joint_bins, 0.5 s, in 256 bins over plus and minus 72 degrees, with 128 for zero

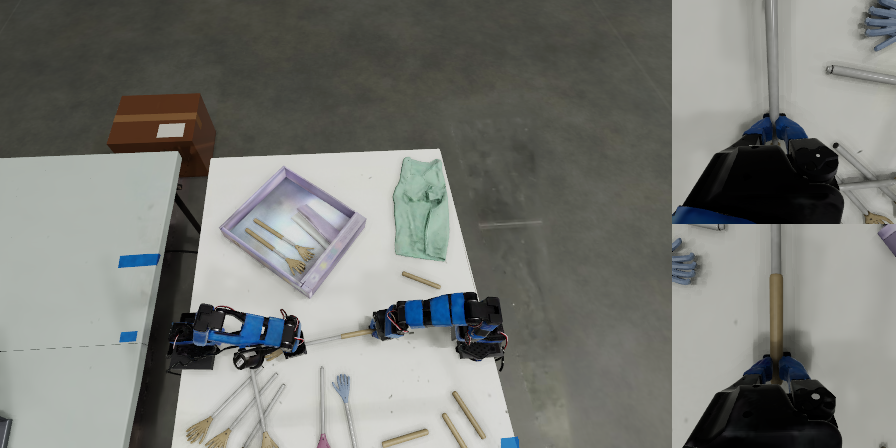R joints 7 0 31 44 -72, 20 -92 35, 1 26 -97, 98 19 7, 12. L joints 6 18 4 67 -69, -33 95 36, 0 -3 -100, -98 -20 1, 8. Camera -162 14 911, 47 -1 -88, 0 -100 1

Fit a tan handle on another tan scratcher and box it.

125 156 88 144 124 0 125 151 99 136 124 0
